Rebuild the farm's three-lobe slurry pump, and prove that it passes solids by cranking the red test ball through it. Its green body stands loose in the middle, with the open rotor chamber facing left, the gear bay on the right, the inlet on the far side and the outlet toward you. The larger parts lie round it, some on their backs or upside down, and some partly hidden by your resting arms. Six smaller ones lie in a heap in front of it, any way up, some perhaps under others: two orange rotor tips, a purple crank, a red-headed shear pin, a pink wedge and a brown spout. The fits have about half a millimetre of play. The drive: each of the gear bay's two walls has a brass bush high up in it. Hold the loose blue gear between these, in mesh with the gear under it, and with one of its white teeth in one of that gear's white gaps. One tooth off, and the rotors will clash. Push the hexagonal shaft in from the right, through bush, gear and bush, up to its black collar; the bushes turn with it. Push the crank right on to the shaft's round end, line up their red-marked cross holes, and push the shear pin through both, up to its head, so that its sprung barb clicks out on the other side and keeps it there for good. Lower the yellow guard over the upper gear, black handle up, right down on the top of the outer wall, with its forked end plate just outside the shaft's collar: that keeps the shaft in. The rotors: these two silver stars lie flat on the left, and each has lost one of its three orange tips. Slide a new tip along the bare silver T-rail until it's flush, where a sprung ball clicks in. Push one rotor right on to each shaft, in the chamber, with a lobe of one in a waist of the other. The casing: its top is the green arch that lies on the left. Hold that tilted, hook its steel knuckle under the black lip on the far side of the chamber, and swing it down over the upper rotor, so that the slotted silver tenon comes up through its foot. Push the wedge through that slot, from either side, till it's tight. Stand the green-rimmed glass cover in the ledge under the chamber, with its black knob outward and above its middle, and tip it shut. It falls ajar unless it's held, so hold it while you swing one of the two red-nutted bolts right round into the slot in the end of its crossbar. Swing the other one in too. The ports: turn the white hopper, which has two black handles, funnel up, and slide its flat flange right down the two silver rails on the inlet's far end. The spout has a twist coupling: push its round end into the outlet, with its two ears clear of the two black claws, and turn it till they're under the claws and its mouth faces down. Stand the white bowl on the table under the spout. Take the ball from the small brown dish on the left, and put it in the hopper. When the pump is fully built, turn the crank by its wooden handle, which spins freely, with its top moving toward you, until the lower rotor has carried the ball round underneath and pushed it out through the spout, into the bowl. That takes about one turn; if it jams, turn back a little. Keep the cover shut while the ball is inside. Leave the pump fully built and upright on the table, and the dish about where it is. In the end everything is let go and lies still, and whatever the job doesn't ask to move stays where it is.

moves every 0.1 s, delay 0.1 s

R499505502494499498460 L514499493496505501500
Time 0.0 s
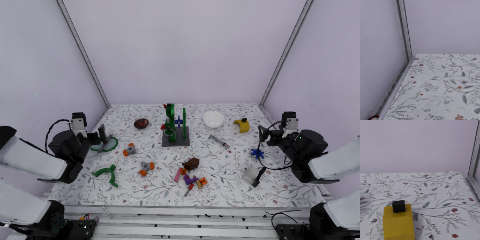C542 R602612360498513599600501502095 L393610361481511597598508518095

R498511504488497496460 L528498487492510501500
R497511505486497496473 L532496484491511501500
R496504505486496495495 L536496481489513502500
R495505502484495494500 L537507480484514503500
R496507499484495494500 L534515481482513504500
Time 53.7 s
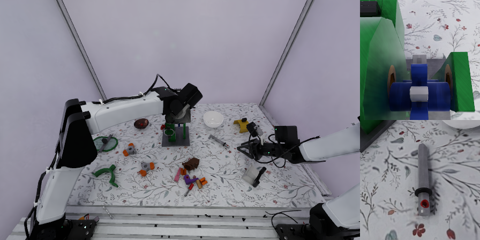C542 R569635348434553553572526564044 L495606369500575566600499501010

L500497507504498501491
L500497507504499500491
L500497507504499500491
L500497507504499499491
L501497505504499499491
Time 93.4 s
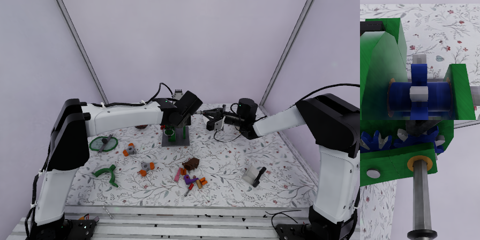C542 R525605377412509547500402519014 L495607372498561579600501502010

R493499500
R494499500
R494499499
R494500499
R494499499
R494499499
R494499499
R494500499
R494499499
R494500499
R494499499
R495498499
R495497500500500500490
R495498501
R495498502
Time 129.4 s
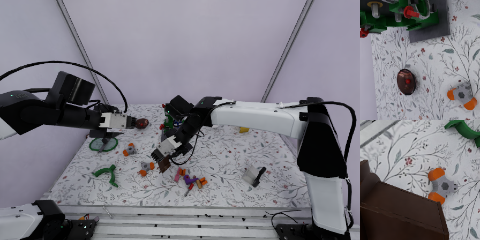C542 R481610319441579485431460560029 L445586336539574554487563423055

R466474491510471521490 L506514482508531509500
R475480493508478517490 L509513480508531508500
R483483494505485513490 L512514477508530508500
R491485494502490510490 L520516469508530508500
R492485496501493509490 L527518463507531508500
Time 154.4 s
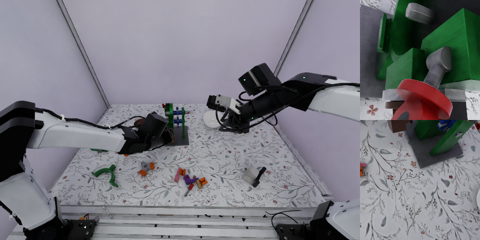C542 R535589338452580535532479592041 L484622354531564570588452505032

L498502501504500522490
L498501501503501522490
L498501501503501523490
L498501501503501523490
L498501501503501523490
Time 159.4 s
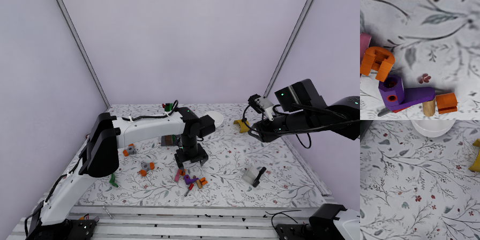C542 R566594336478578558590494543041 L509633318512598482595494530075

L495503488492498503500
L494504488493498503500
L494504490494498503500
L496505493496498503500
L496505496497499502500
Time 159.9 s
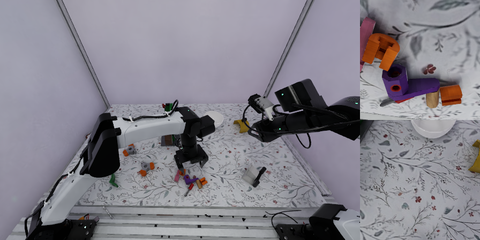C542 R566594336477578558590494543041 L509632316511597477595496532075

L497505497
L498502499
hold
hold
hold
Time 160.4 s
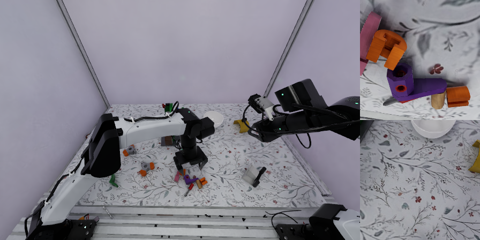C542 R566594336477578558590494543041 L508634315510596475595499532075

hold
L501499502
L501498502
L501498502
L502509502500500504500
L502518502499500507500
L502522502499499509500
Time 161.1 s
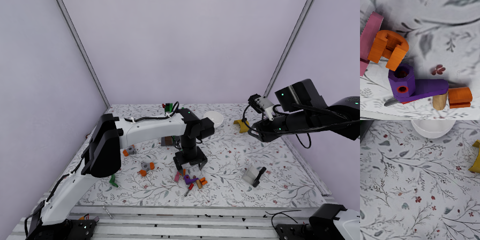C542 R566594336477578558590494543041 L508635315509596474595500532075

L499524498499499509500
L497518494499499508500
L499510495501500505500
L501506496502500502500
L502507496
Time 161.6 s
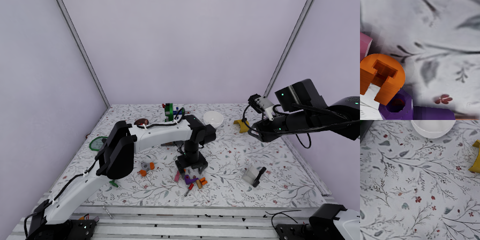C542 R566594336477578558590494543041 L508643315502596471594508534075

L502508495
L503508494
L505506494
L506505494503501500500
L506501496503501499500
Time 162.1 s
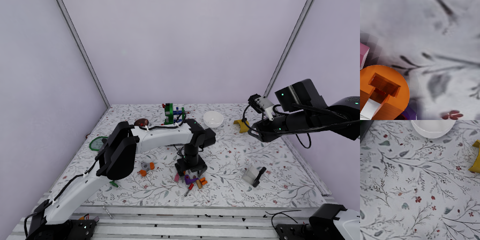C542 R566594336477578558590494543041 L507646313501595470594510534075

L505499498503501499500
L504499499
L503499499
L503498499
L503498499
L503499499
L503499499
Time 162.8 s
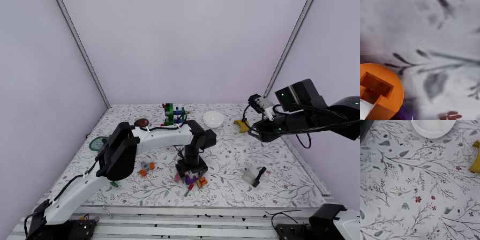C542 R566594336477578558590494543041 L508647313501596470594509534075

L502498499
L502498499
hold
hold
L498498501
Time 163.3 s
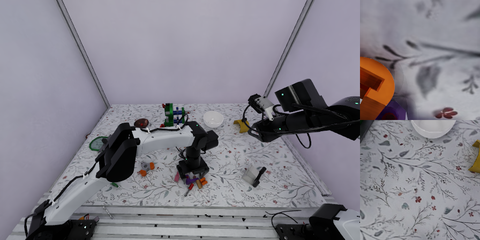C542 R566594336477578558590494543041 L509647312501596473594508533075

L498498502
L498498501
L499498501500500500460
L499498500500500500460
L499498500500500500460
L499498500500500500460
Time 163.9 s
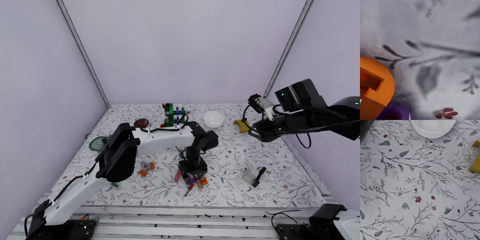C542 R566594336477578558590494543041 L509647312501596473594508533059

L499498500500500500460
L500498500500500500460
hold
hold
hold
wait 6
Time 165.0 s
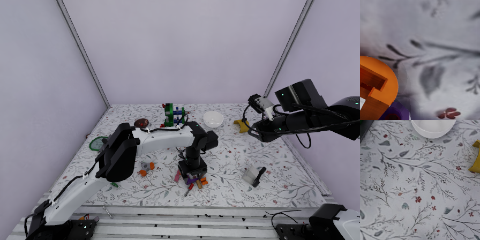C542 R566594336477578558590494543041 L509647312500596473594509533059

L501498501
L501498501
L502499501
L501499501
R490501500506496498500 L501484500
R481502500512492495500 L501469499
R482501501512492495500 L501469499
R481495506516492495500 L497466488502496499490
R484490511518494495500 L491468477502492499490
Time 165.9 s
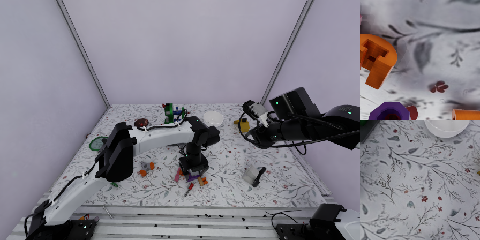C542 R562597333475577559586489550041 L510640312502596474594507533059

R482491510519494495500 L489468470503489499490
R477491509521492494500 L489465482507485494490
R476491510523492494500 L487468498509481492490
R481490511521494495500 L486481508508482493490
R482487511520494496500 L485486523508482493490
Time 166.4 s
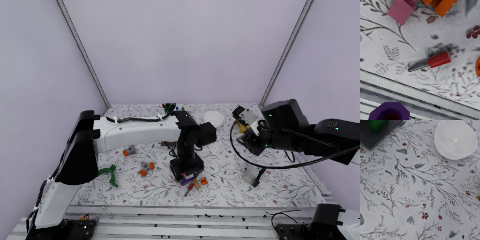C542 R554599332472568568577474558041 L502625303507597478589503545059

R483484512520495497500 L484491532507482493490
R480486510521494496500 L478492537507481495490
R484488508517496497500 L484495530506486496490
R484488509517496497500 L485491529506486495490
R483488510517496497500 L483491528506486495490
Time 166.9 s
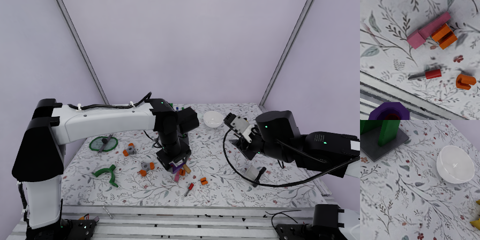C542 R548599333468558575568459560041 L494618312517598489578493562059

R480492508518494496500 L476490532506484495490
R477494507518493495500 L473486537508482494490
R477494507519493495500 L473484538509482494490
R476491507519493496500 L475485537509483494490
R476490507520493496500 L475487537508483495490
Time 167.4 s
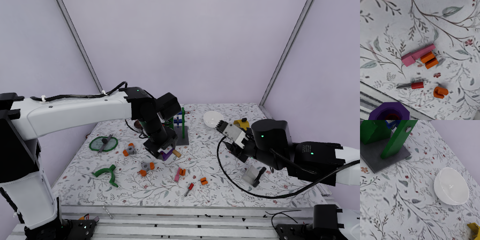C542 R540600333462546580556443559041 L483609323526597502563482576059

R475489506520493497500 L475489537508482495490
R476489506520493497500 L474490537508482495490
R473489505521491496500 L483496527506487497490
R469488505524489496500 L493501518504492498490
R466488504525488495500 L501507511502497499490
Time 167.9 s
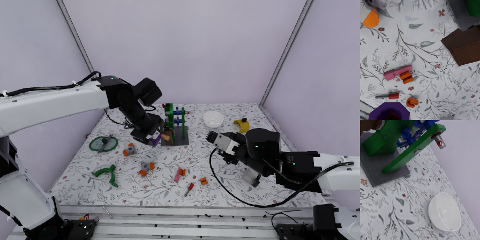C542 R533602333456536582544429555041 L474602333529595513547474584059

R464488502526486495500 L504510508
R463485501527485496500 L503510507
R461483499527484497500 L503510507
R461483498527483497500 L503510507
R460483496527483497500 L502508505
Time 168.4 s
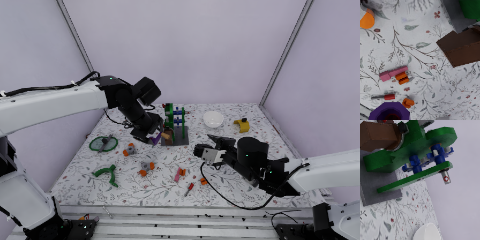C542 R521605334445520581523411538041 L475603334530594515546472584059

R461482495527482497500 L501507504
R460481494527482497500 L500507503
R459479494528482498500 L499507501
R457476496528482498500 L499505500
R457476496528481498500 L499502499
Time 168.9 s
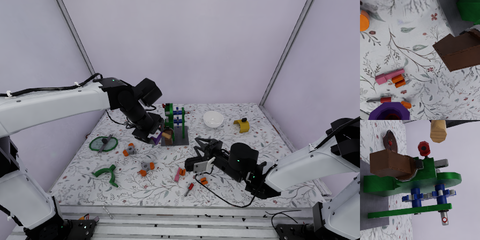C542 R510608333432511572506402520041 L475604335530594516545472584059

R459477496527481498500
R463480496526483498500
R467484496523485498500
R473486498520487499500
R481485500515491501500
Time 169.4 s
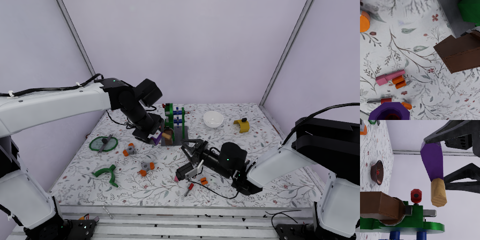C542 R497607330418501557496400495041 L475604335530594515546472584059

R485486501513493502500
R486487502511494502500
R486490502511494501500
R486491503510495501500
R487492503510495501500
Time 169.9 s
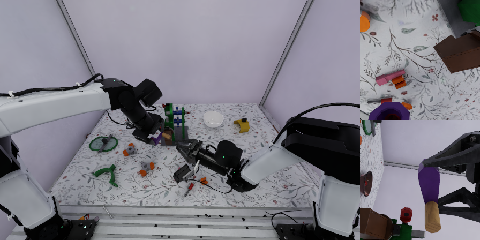C542 R492606329413497549493402482041 L475604335530594515546472584059

R486492503509495501500
R489492503507496502500
R492491504505498503500
R495493504504499503500
R496493505503500503500
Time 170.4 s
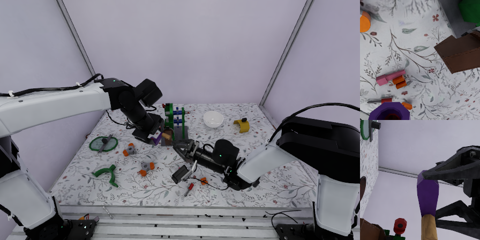C542 R489606329410496544492404475041 L475604335529594515546472585059

R496493505502500503500
R497492505502500504500
R497493505502500504500
R499495503
R500497501
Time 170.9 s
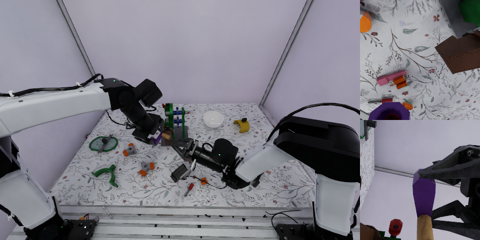C542 R488605330411493544494404473041 L475604335529594515546472585059

R500497500
hold
hold
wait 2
R490499506
R481498511
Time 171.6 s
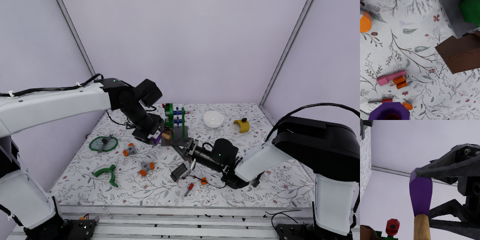C542 R488604330411491544495404472041 L475604335529594515546472585059

R479499511
R480508510496500497500
R483512507496500496500
R484512507496500496500
R486512506496500496500
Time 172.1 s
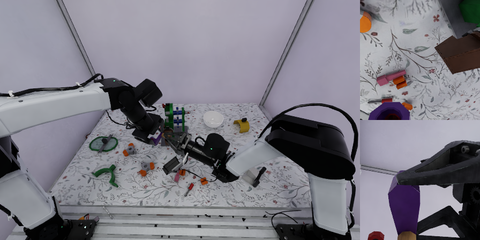C542 R481600335411487544499405469041 L475604335529594515546472585059

R491513503496500495500
R492513503496500495500
R492513502496500496500
R490513503496500496500
R489513503496500496500
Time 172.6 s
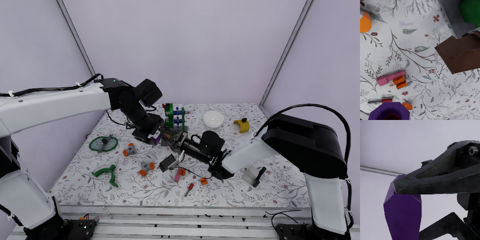C542 R478600337411487544499405470041 L475604335529595516546472585059

R489513503496500496500
R492512501496500496500 L503499498
R494512500496500496500 L505499497
R496512499496500496500 L506498497
R496511499496500496500 L506498497
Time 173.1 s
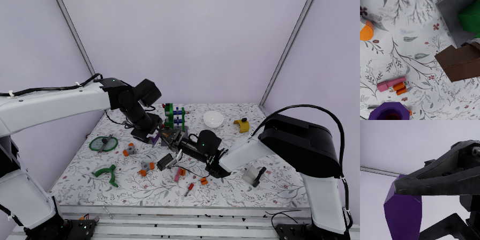C542 R476600338411488544498405470041 L473605336526595517545473585059

R496511499496500496500 L506498498
R496511499496500496500 L506498498
R496511499496501496500 L506498498
R497509498497501497500 L503498500
R499506498 L498499503
R500502499 L495500505502498502490
L495500505502498502490
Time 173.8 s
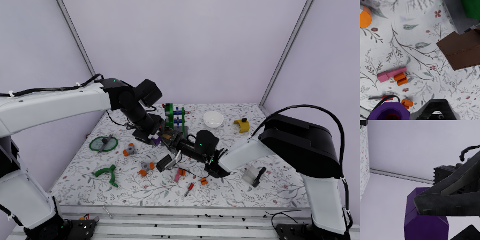C542 R475603338411493544494404474041 L476604334531594513545473585059

L495500505502498502490
L496500504
L497500503
L497500502
L498500502
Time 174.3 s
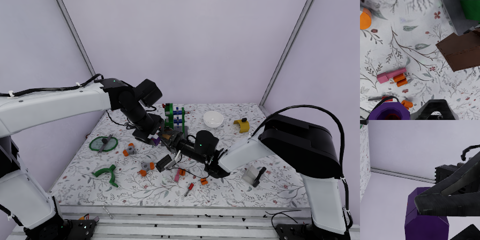C542 R475603338411493545494404474041 L475604335530594514545473585059

L498499501
hold
hold
hold
R501499499501499501460
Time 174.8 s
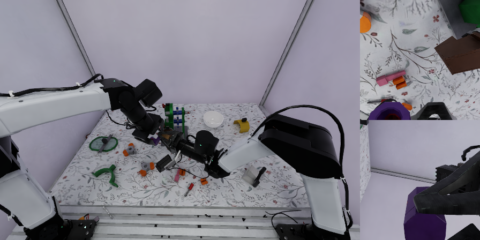C542 R475603338411493545494404474041 L475605335529594515545472585059

R500499499501499501460
R500500499501499501477
R501501499500500500482
R500501499500500500482
R501501499500500500482
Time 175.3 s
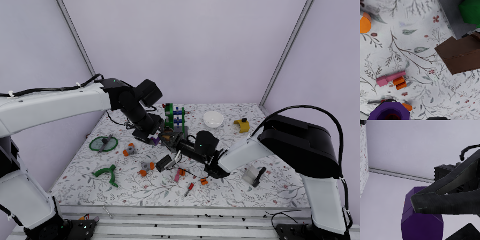C542 R475603338411492545495404473019 L475605335529594516545472585059

R500500499
R500501499
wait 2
L500500499500500500524
L500500500500500500524
L500500500500500500523
hold
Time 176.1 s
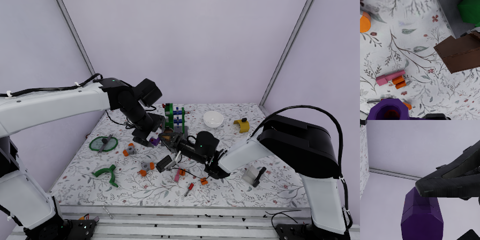C542 R476604337411493545495404474019 L475603335530594516545471585082

R500497501 L501504500
R500496501 L501504500
R500497501 L501504500
R500497501 L501504500
R500497501 L501504500
R500497501 L497492498
R500497501 L493480496
R500497501 L490468494
R500497501 L488461494
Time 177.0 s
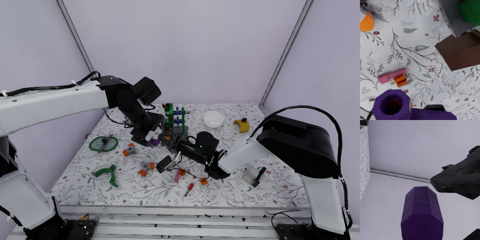C542 R475604337411493545495404474019 L474601335529594516545472585082

R513496508495498498490 L489470494
R525496516489496497490 L490481495
R534495520486494495490 L491490497
R542490525482494496490 L494493499
R542489523479493497490 L496493501
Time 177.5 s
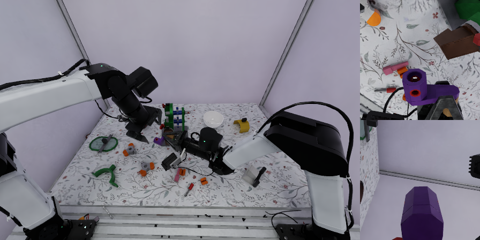C542 R481604341410499544492402481019 L472594333528595515545473585082

R533496512480492497490 L497492501
R532504509476491496490 L499492501
R534508509472490495490 L500494501
R527509505477492496490 L501498501
R528504507476493497490
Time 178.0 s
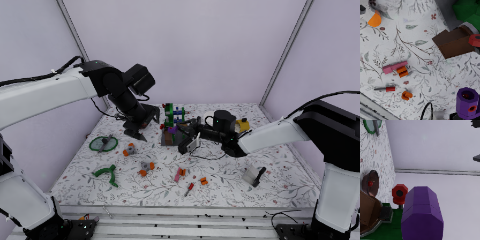C542 R495601351408509539491400503019 L471592333529594516544472585082

R527501508474493498490 L501502501
R526499508470492499490 L501502501
R527494511469493500490 L501502500
R526494511469494501490 L501502500
R522497505468493501490 L501502500
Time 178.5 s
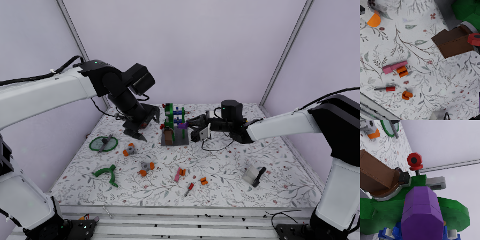C542 R506603359407522530489407534019 L471592333529594516545472585082

R519499502466493501490 L501502501
R518501502465494501490 L500502500
R519505503464495501490 L501502500
R520511503463496501490 L501502500
R520517502461496501490 L500502500
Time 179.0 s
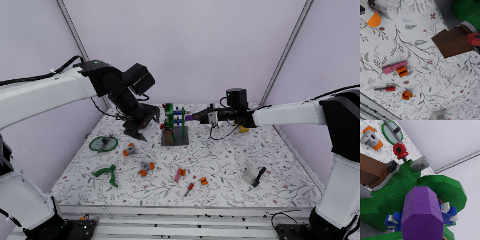C542 R512599364406527520490420560019 L471592333529594516545472585082

R520520502460496501490 L500502500
R520519501460497502490 L501502500
R520515501461497503490 L500502500
R520513501461497504490 L500502500
R519511502461497505490 L500502501
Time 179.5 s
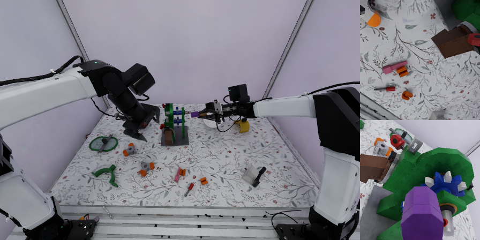C542 R518602369405530511492444583019 L471592333529594516545472585082

R519511503461498505490 L500502501
R519511503461498506490 L500502500
R515514507464498506490
R511516510468498506490 L500502500
R507517511472497506490 L500502500
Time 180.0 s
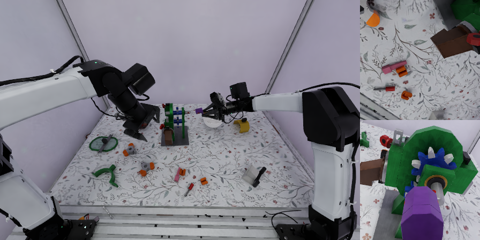C542 R523605375404527504496474597019 L471592333529594516545471585082

R506515508475497506490 L500502500
R505509502480497505490 L500502500
R502504497484497504490 L500502500
R499501495488497504490 L500502500
R496500496490497503490 L500502500
